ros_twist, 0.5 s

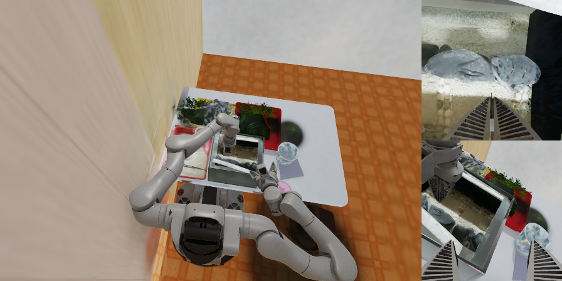R 365 -271 255, 75 0 -66, 32 -87 36, 119. L 521 -63 92, 5 7 -100, -2 100 7, 1. Camera -177 -24 1373, 52 4 -85, 10 -99 2

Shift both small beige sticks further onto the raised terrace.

right_twist: {linear: {x: 0.000, y: 0.000, z: 0.000}, angular: {x: 0.00, y: 0.00, z: 0.00}}
right_gripper: {position: 0.119}
left_twist: {linear: {x: -0.001, y: -0.005, z: 0.018}, angular: {x: -0.04, y: 0.00, z: 0.00}}
left_gripper: {position: 0.000}
